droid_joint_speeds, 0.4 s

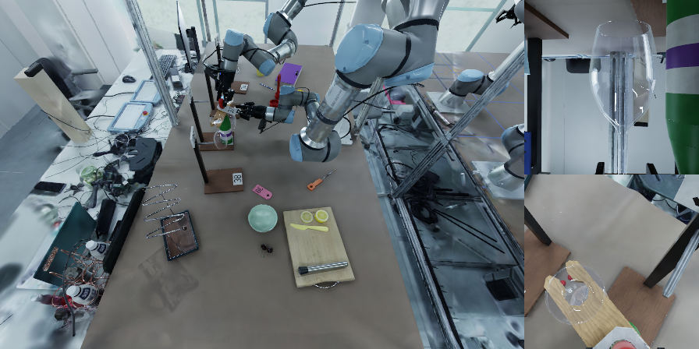R joints 40 -16 65 -82 108 28, 632 133 285, 26 21 -94, 63 -78 0, 56. L joints -17 -141 -81 26 24 331, 570 61 192, 98 -17 0, 17 98 0, 39. Camera 403 1107 996, 1 -59 -80, -100 -4 2

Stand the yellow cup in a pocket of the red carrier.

[0.07, 0.03, 0.26, -0.30, 0.06, -0.04, 0.36, 0.00, 0.00, 0.00, 0.00, 0.00, 0.00, 0.54]
